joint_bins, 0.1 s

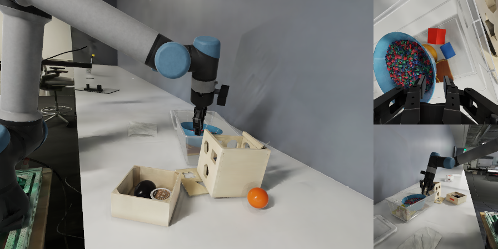R joints -201 -79 102 -117 -72 20, 593 -3 116, 16 26 -95, -62 -72 -31, 30. Camera 208 -633 367, 45 84 -31, 89 -44 8

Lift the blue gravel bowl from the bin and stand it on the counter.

128 129 129 126 128 129 90
